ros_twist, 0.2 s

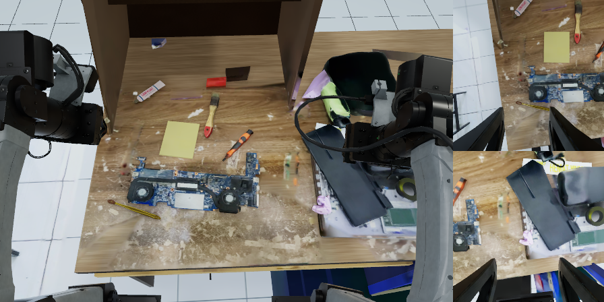R 273 -278 264, 35 -3 -94, -12 -99 -1, 63. L 308 240 286, 45 -5 -89, -9 -100 0, 45. Camera -15 -12 787, 48 -1 -88, 1 -100 1

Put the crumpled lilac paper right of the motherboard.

right_twist: {linear: {x: -0.021, y: 0.016, z: -0.251}, angular: {x: 0.19, y: 0.43, z: -0.82}}
right_gripper: {position: 0.062}
left_twist: {linear: {x: 0.153, y: -0.152, z: -0.144}, angular: {x: -0.01, y: 0.14, z: -0.08}}
left_gripper: {position: 0.044}
